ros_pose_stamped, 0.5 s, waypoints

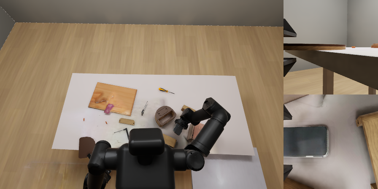R 281 -323 49, 0 0 -100, 59 81 0, 77. L 19 483 4, 67 74 -1, 0 -1 -100, 38. Camera 6 3 1375, 40 2 -92, 1 -100 -2
right_pose: {position: {x: 0.2812, y: -0.3229, z: 0.0486}, orientation: {x: -0.312, y: -0.950, z: 0.000, w: 0.001}}
right_gripper: {position: 0.0771}
left_pose: {position: {x: 0.0194, y: 0.4829, z: 0.0042}, orientation: {x: -0.663, y: 0.252, z: -0.253, w: 0.658}}
left_gripper: {position: 0.0382}

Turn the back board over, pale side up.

right_pose: {position: {x: 0.2812, y: -0.3229, z: 0.0487}, orientation: {x: -0.312, y: -0.950, z: 0.000, w: 0.001}}
right_gripper: {position: 0.0779}
left_pose: {position: {x: 0.0229, y: 0.4884, z: 0.0055}, orientation: {x: -0.660, y: 0.253, z: -0.253, w: 0.660}}
left_gripper: {position: 0.0000}
